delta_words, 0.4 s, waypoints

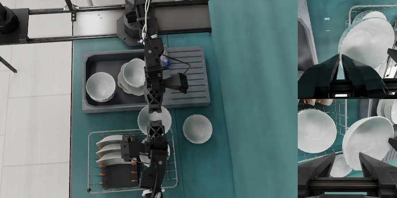R 25 1033 163, -3 91 41, -6 -41 91, 42. L 18 1043 290, 2 95 -33, 5 -33 -94, 2. Camera 1275, 0 96 29, 100 0 0

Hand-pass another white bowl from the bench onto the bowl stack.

R down 18 away 6 tipnear 1 close 10 L close 2
